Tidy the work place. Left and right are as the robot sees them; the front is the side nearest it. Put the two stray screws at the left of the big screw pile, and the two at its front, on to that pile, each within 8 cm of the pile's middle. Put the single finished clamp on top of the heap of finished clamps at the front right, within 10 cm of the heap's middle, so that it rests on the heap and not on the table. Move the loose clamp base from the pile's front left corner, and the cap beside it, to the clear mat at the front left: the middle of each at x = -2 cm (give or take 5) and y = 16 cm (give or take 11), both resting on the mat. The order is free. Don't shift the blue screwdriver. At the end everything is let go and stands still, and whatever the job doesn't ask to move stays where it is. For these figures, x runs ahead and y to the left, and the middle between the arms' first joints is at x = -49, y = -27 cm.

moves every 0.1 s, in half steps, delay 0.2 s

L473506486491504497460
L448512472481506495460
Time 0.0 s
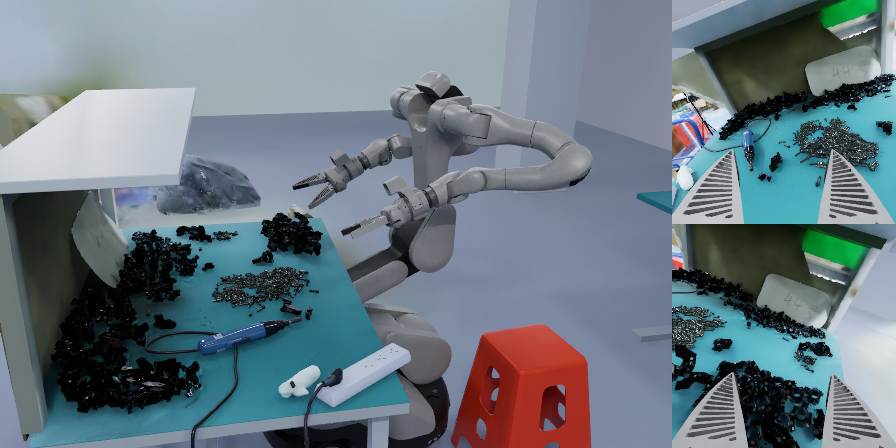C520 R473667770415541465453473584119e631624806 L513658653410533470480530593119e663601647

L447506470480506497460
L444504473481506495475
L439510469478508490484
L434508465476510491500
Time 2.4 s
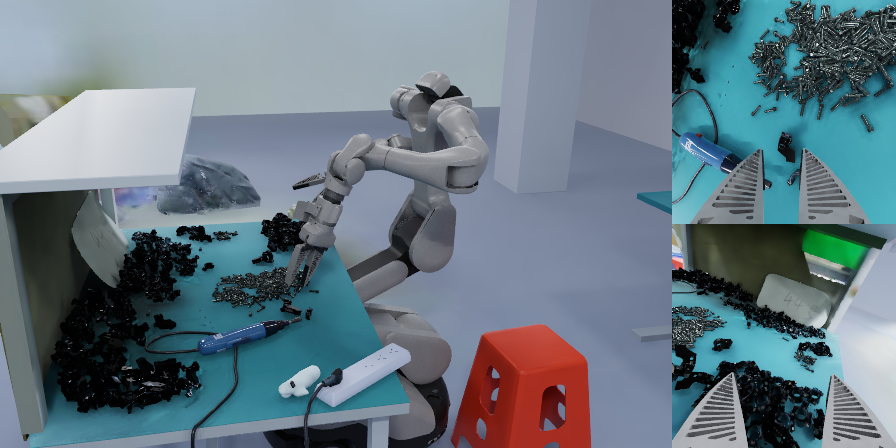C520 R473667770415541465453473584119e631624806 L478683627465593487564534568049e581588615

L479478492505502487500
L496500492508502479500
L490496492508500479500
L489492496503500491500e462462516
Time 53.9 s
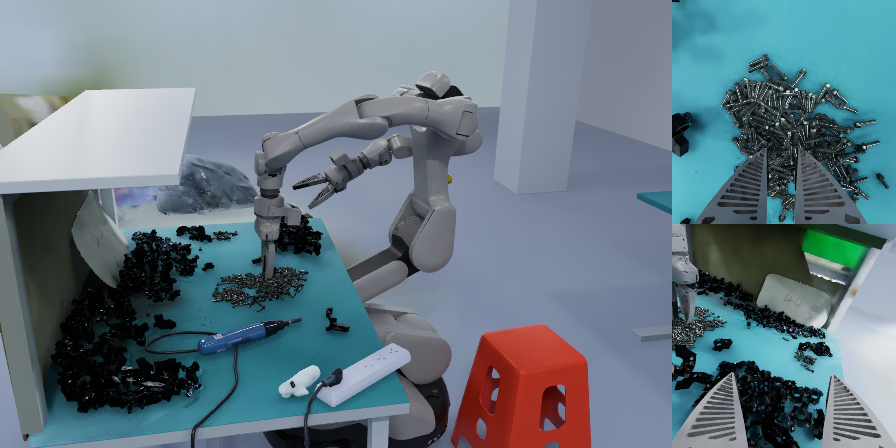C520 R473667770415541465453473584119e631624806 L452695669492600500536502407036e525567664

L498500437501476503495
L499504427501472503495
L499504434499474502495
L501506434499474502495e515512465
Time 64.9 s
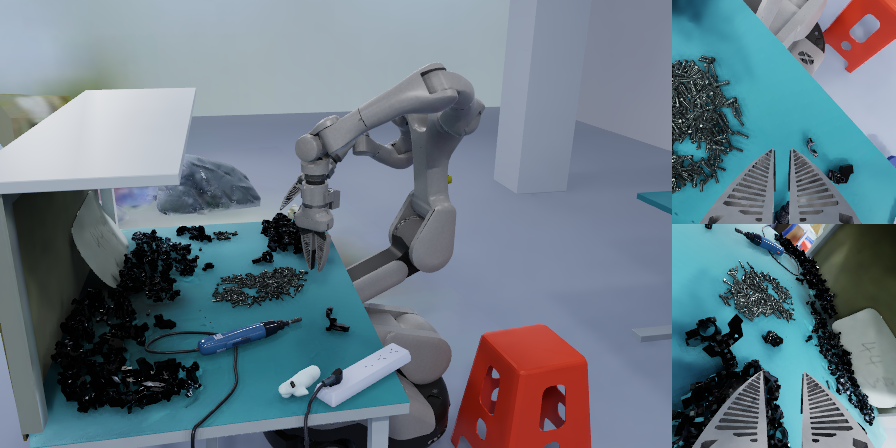C520 R464674743446562443422438507049e573651839 L491675634499600499584500445018e561543633

R472500471527472508500 L500498504
R473498469527470508500 L500498504
R473496469527470508500e369446514
R472494471527470508500e369436509
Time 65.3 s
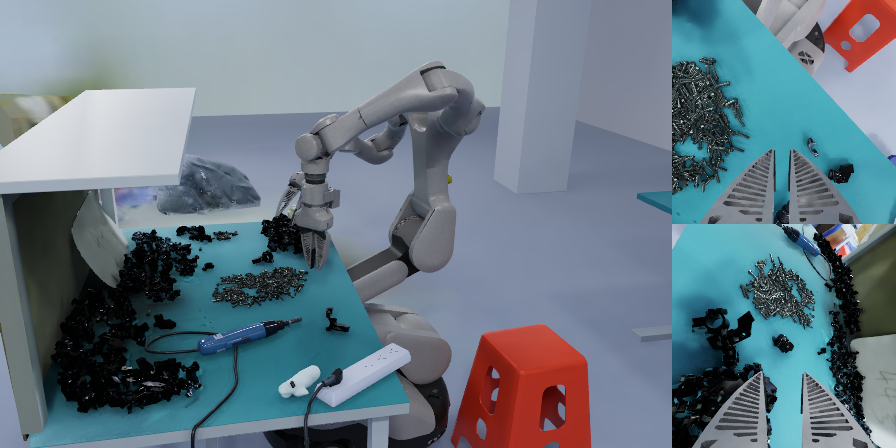C520 R461676736455571445425437479049e550648843 L491675634499600500584501445018e561542633

R464490476528472510500
R465488474527472508500
R464484472525472507500e394456463
R462480469525472507500e401456457
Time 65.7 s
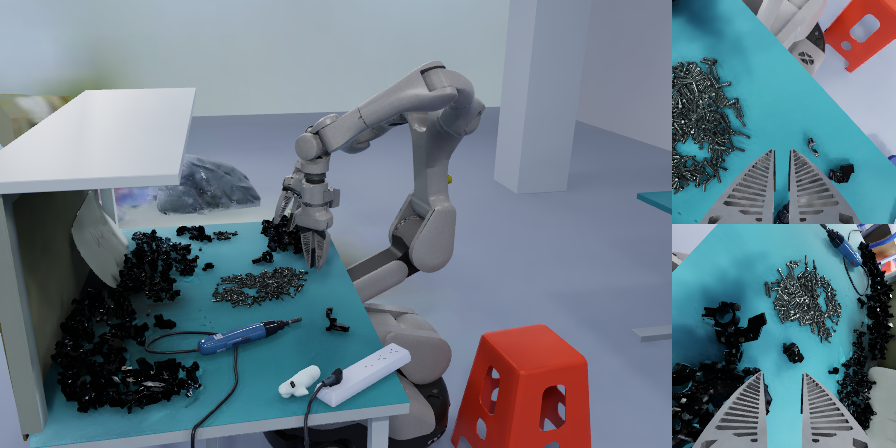C520 R460680730466581451434443452049e527639842 L491674634499600500584501445018e561542633

R459476472525472507500
R461476466523472506500
R468484465523470502500
R461474468523470502500
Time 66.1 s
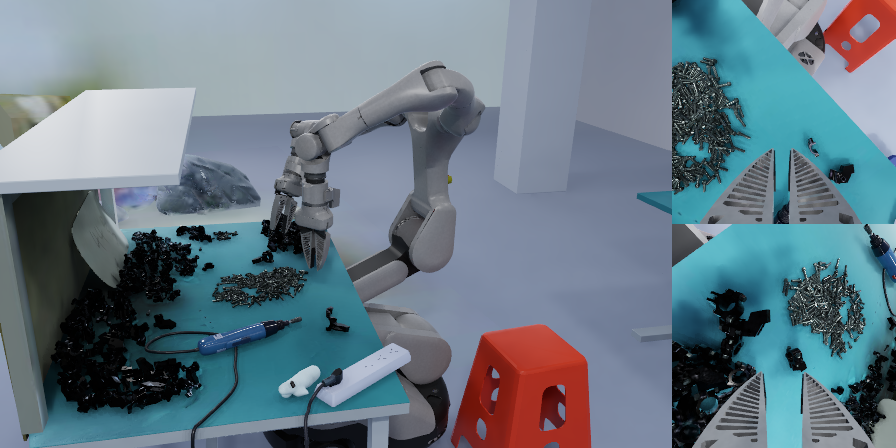C520 R458682725475589462446454429049e509631833 L491674634499600500584501445018e561542634

R457470467523472502500e412398444
R459468466523472502500
R456464463520470503500
R469474463522470499500
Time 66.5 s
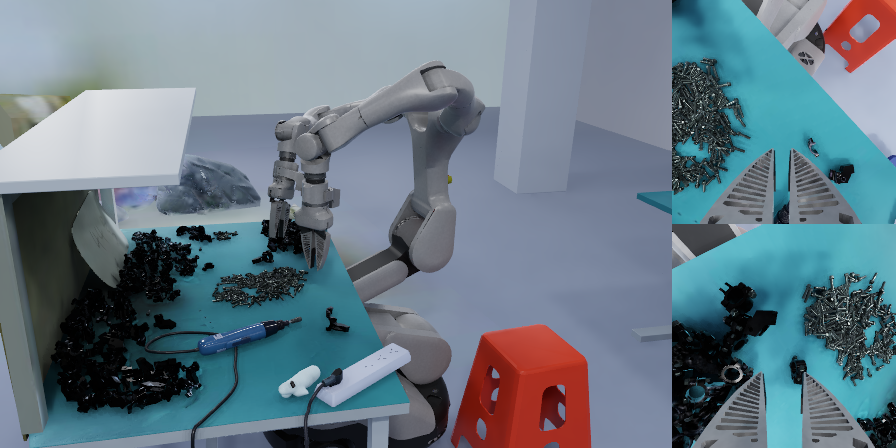C520 R456684720486596475462471412049e493616823 L491674634499600500584501445018e561542634

R477480475513482500500
R479478475511484500500
R491496484515482495500e477448442
R484490479514482497500
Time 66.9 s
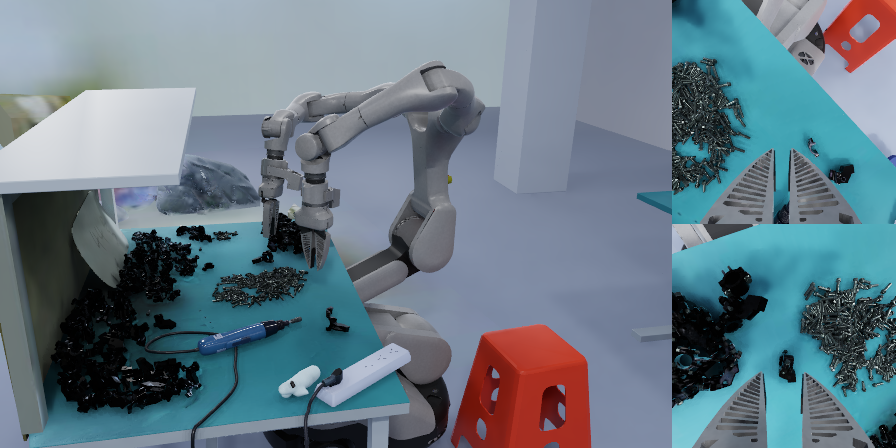C520 R452682715491599485477484404049e484603810 L491674634499600500584501445018e561542634

R485486482506490500500
R494494487507490498500
R498502493508490495500e493464461
R493496489508488496500e493464455
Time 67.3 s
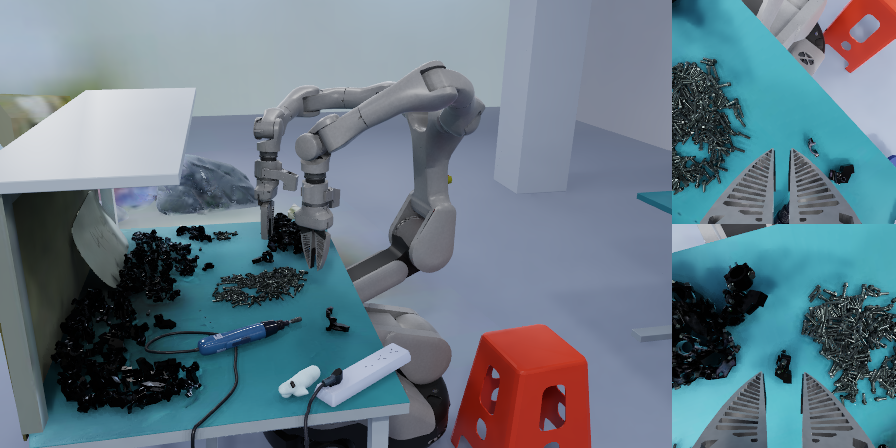C520 R450682712495600492486492401049e481596800 L491674634499600500584501445018e561542634

R487488484507488498500
R493494485510488497500
R496500492508492496500
R498496495
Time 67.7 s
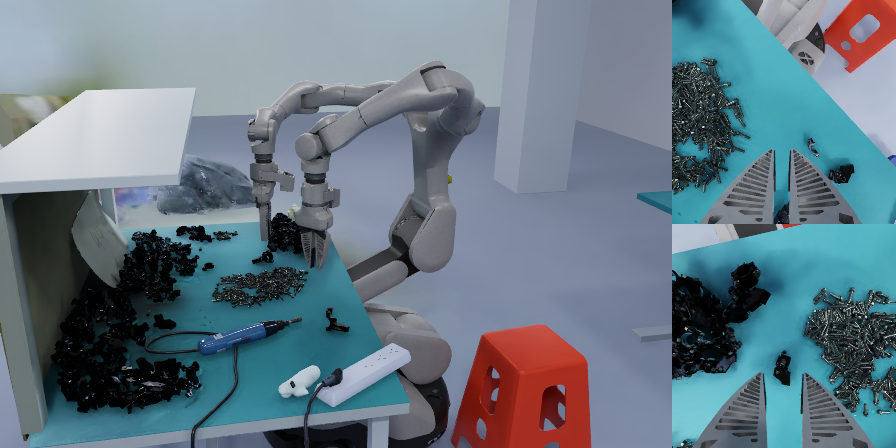C520 R449682711499600498493498400049e480592792 L491674634499600500584501445018e561542634

Re499484497
Re500486500
R497494497
R499498497
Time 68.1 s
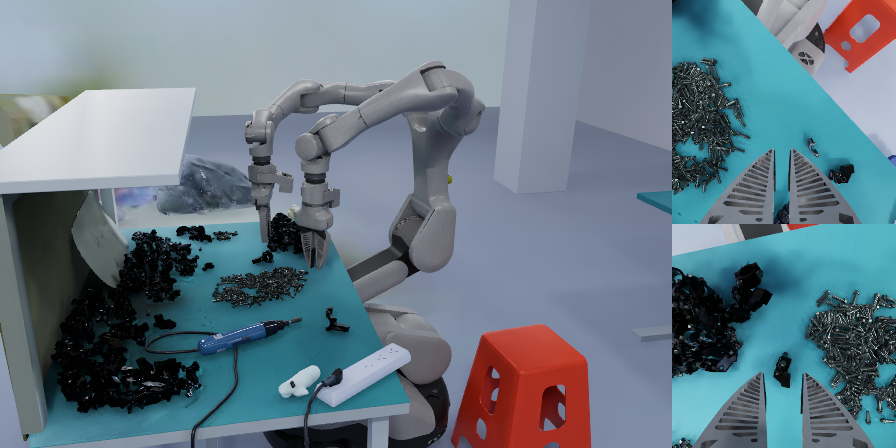C520 R449682710500600501495501400049e480590788 L491674634499600500584501445018e561542634

hold
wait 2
R484500503500504500500
R470500506500508500500
R472502507500510500500
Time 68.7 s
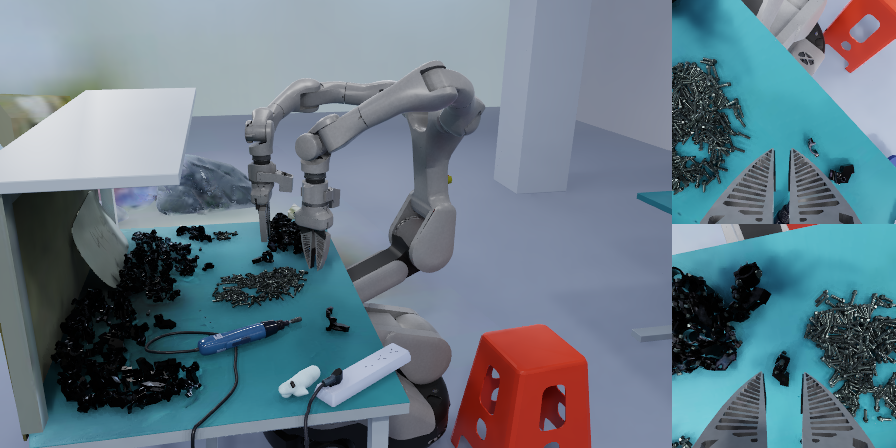C520 R449682710500600501495501400049e480589787 L491674634499600500584501445018e561542634

R479504505500508500500e500478489
R490506503e500470489
R489496494
R498510495
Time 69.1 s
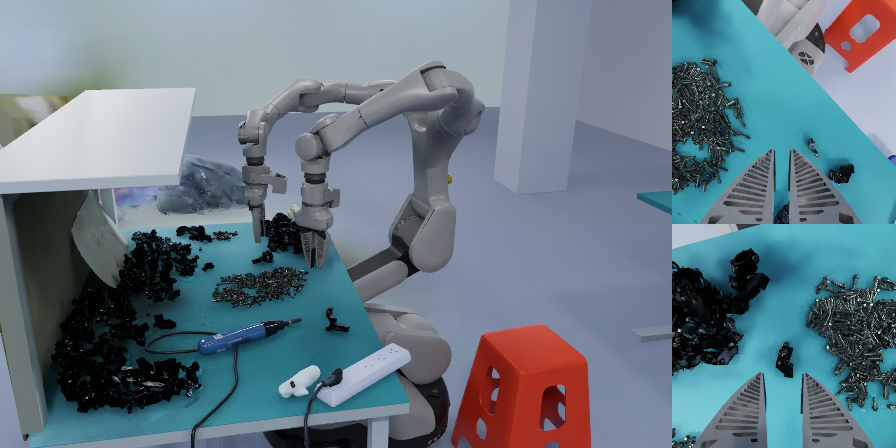C520 R444683712500600501490501401049e480588786 L491674634499600500584501445018e561542634

R500528500
R501548503e503498486
R501562503e502502484
R498552493
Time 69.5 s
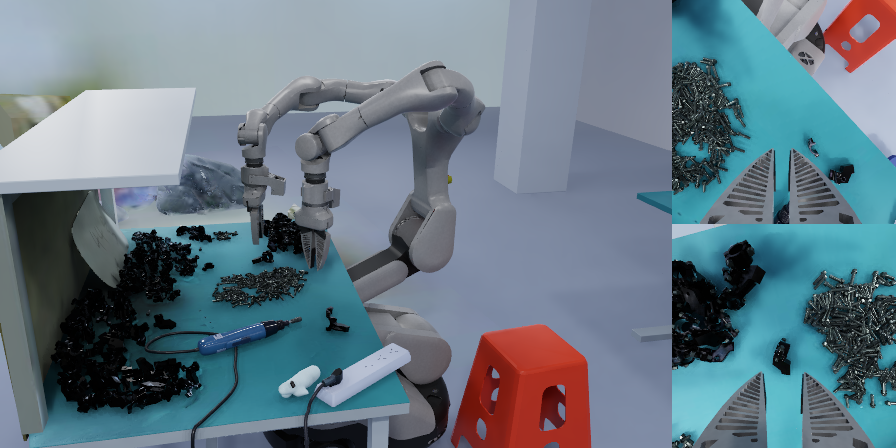C520 R443686711500600500489500401049e480587785 L491674634499600500584501445018e561542634

R502556494
R505556504
R505544504
R504526501501500498460
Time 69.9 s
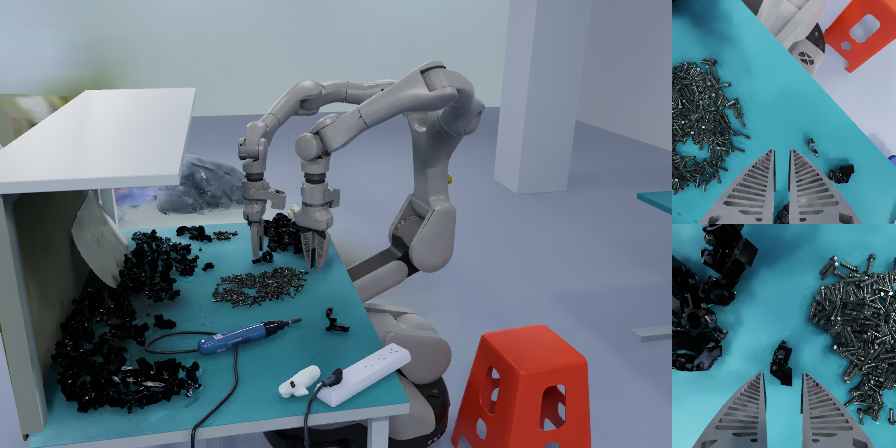C520 R443697711499600500490500401049e481589783 L491674634499600500584501445018e561542634

R503512503501500498460e501498492
R504506501500500500469e500492494
R502504501502500501469
R504504501502500501469
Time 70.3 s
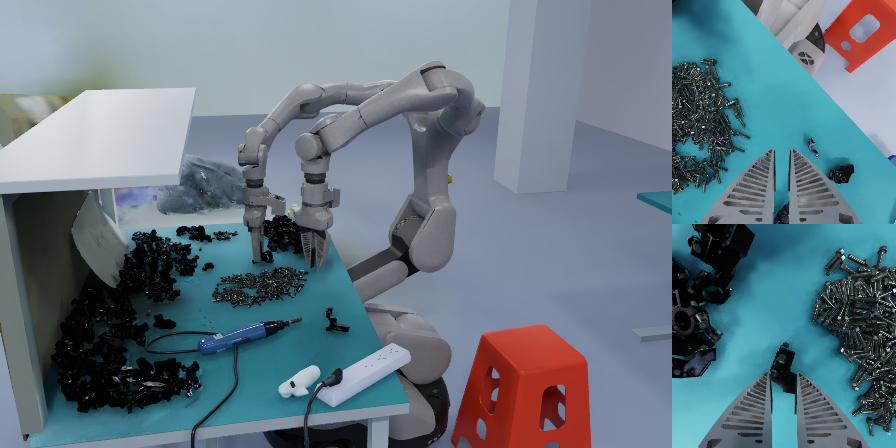C520 R443701711500600500489500401032e481591782 L491674634499600500584501445018e561542634

R504490501
R503474503
R499452502
R496438499
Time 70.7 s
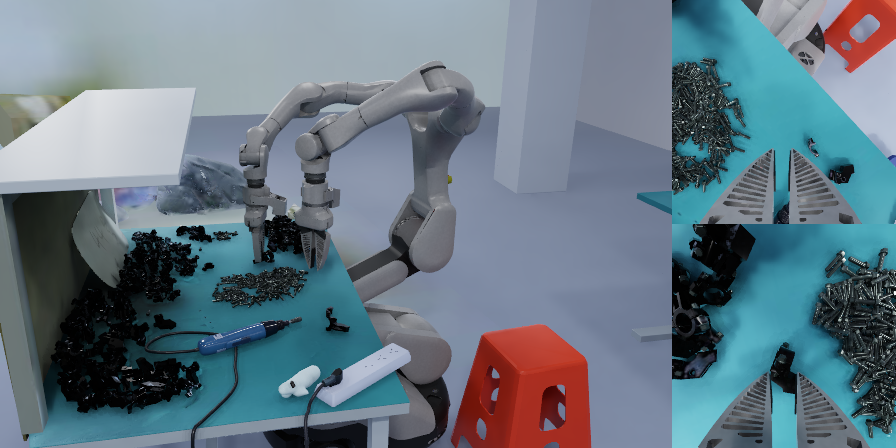C520 R443700711500600501490501401032e481590782 L491674634499600500584501445018e561542634

R496456494
R497480497
R501494498
R499496497
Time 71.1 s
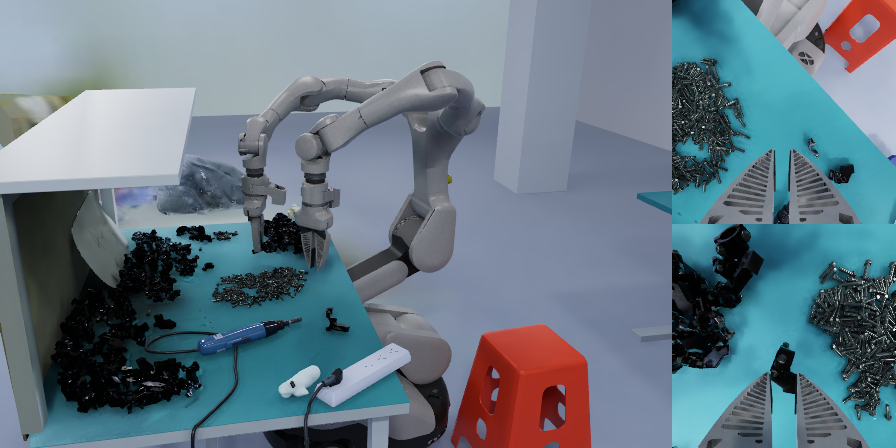C520 R443692711499600501490501401032e481585783 L491674634499600500584501445018e561542634

R499496497
R499496497
R501496496
hold
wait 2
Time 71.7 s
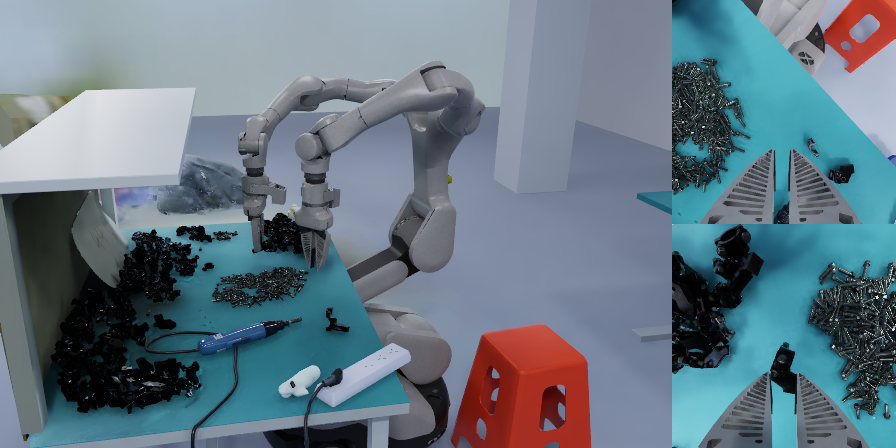C520 R443691711499600501489501401032e481585784 L491674634499600500584501445018e561542634

hold
R505476515
R512452532
R510450553
R514462567
R514468571e507440567
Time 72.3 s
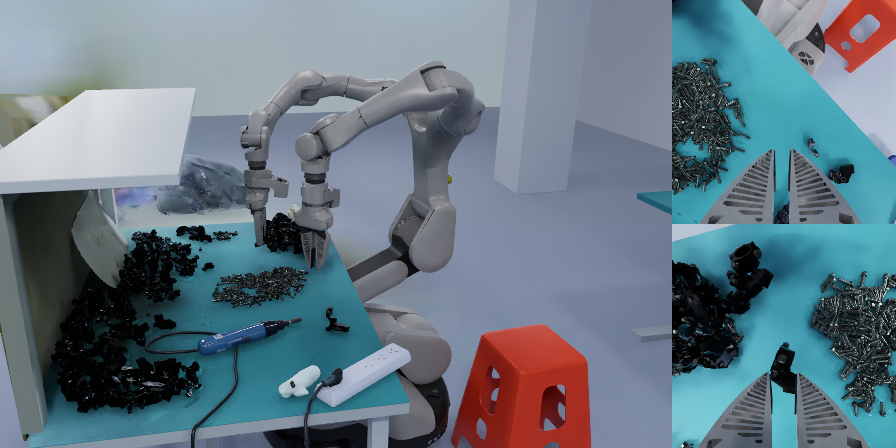C520 R445686715500600501490501401032e480580788 L491674634499600500584501445018e561542634

R504480542e508452535
R505486538
R517498558
R519500575
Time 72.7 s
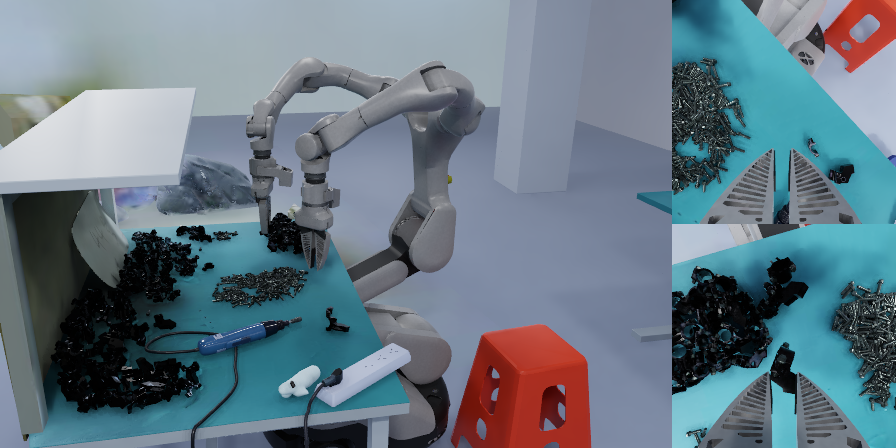C520 R448681726500600501489501401032e481571800 L491674634499600500584501445019e561542634

R512498549
R512498547
R516502561e521476553
R520502573e527476561
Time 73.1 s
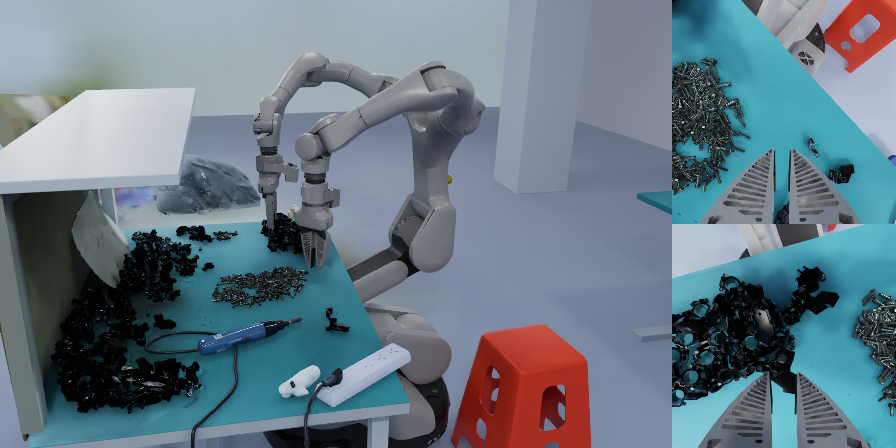C520 R452681737500600501490501401032e484567810 L491674634499600500584501445019e561542634

R509494546
R511496545
R518502560
R524504568
